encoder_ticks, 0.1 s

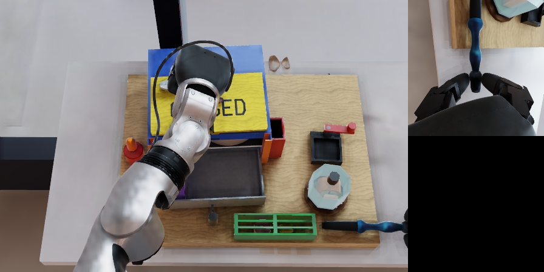R joints 0 -65 37 15 -6 1 -44, 272 -311 47, 47 19 -86, 87 2 49, 18, tips -11 64 126, -11 90 123, -47 34 57. L joints -78 6 -63 68 37 18 -13, 452 34 136, 7 1 -100, 91 -41 6, 14, tips 23 67 118, 27 87 123, 51 33 44. Camera 3 2 892, 45 3 -89, 4 -100 -1
2050,1306,2465,2220,1983,2058,1548,18,-11,64,126,-11,90,123,-47,34,57,1158,2113,1331,2826,2466,2256,1897,14,23,67,118,27,87,123,51,33,44

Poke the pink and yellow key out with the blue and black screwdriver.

2050,1306,2465,2220,1983,2058,1548,0,-11,64,126,-11,90,123,-47,34,57,1150,2127,1331,2796,2468,2266,1867,0,23,67,118,27,87,123,51,33,44
